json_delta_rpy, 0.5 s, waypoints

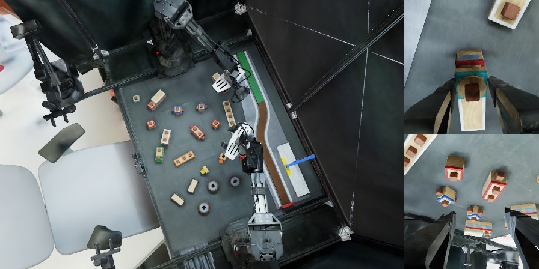R 77 -17 149, -20 43 -88, -80 -59 -11, 47. L 182 216 56, 1 0 -100, -95 -30 -1, 31. Camera -107 -197 1349, 8 18 -98, 93 -37 1

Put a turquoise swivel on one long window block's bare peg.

{"right": {"position": {"x": -0.1, "y": 0.0, "z": 0.0}, "grip": 0.75}, "left": {"position": {"x": -1.9, "y": 2.7, "z": -14.0}, "rotation": {"roll": 0.7, "pitch": 0.7, "yaw": 0.0}, "grip": 0.00}}
